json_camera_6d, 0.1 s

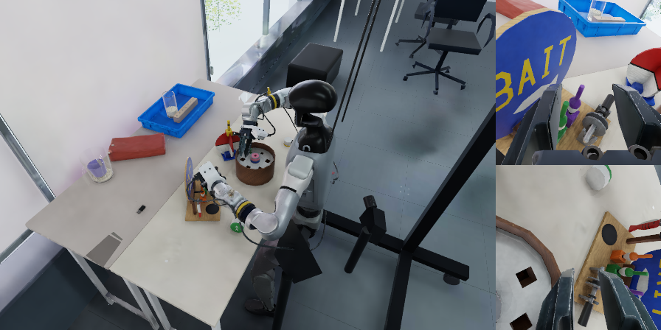R -15 -42 1195, -17 99 3, -74 -10 -67, 17. L -152 24 1130, -48 -42 77, 80 -56 20, 38. Camera 966, 1 -71 -70
{"right": {"position": [-0.015, -0.042, 1.195], "rotation": [0.656, 0.135, -0.742, -0.736, -0.100, -0.669], "gripper": 0.017}, "left": {"position": [-0.152, 0.024, 1.130], "rotation": [-0.353, -0.714, -0.605, 0.802, -0.564, 0.197], "gripper": 0.038}}

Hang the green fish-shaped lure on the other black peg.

{"right": {"position": [-0.009, -0.042, 1.202], "rotation": [0.679, 0.255, -0.689, -0.717, 0.025, -0.697], "gripper": 0.018}, "left": {"position": [-0.146, 0.013, 1.150], "rotation": [-0.489, -0.655, -0.577, 0.802, -0.597, -0.002], "gripper": 0.039}}
